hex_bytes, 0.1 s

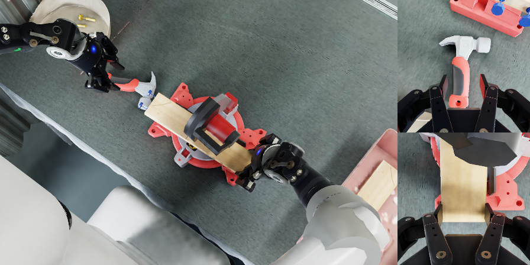R 114 1037 237, -28 94 19, 53 -1 85, 61. L -207 1039 462, 43 90 -7, -15 -1 -99, 55. Camera 1102, 0 96 29, 100 0 0

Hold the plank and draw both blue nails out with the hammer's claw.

800800800800800800C6A7E37F680A80A7F48035EC
